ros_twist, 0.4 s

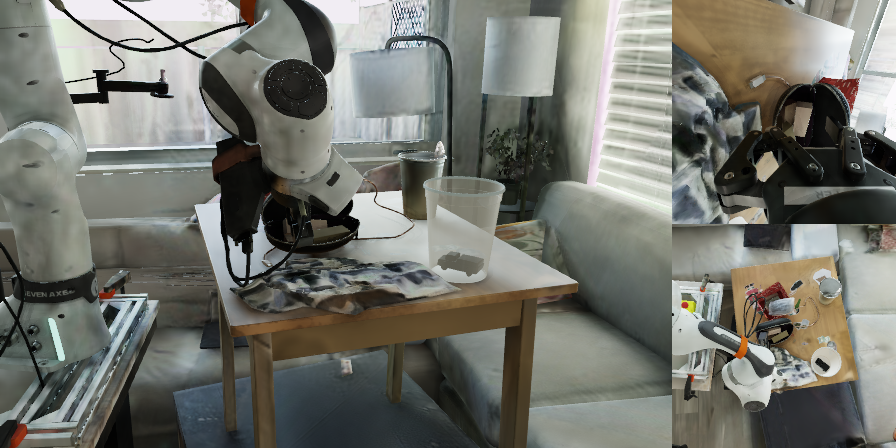R 400 -63 63, 0 76 -65, -15 64 75, 64. Camera 389 -972 327, 8 95 -29, 100 -8 0

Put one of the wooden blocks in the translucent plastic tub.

twist: {linear: {x: 0.024, y: -0.011, z: 0.016}, angular: {x: -0.44, y: -0.44, z: -0.28}}
gripper: {position: 0.035}
